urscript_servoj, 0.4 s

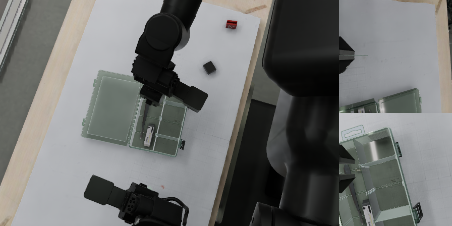R joints -56 -29 104 -96 39 1 63, 290 -51 61, 1 0 -100, 19 98 0, 16. L joints -3 69 -44 -130 96 28 58, 276 229 150, 37 -4 -93, -9 -100 0, 1. Camera 176 216 1103, 7 -22 -97, -96 -29 0
servoj([-0.9855, -0.5112, 1.8205, -1.6702, 0.6877, 0.0257, 1.1063]) # right
rq_move(216) # right
servoj([-0.0521, 1.1988, -0.7715, -2.2717, 1.6785, 0.4851, 1.0046]) # left
rq_move(254) # left

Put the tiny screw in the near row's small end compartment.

servoj([-1.0164, -0.4901, 1.8467, -1.6437, 0.7036, -0.0507, 1.0902]) # right
rq_move(214) # right
rq_move(255) # left
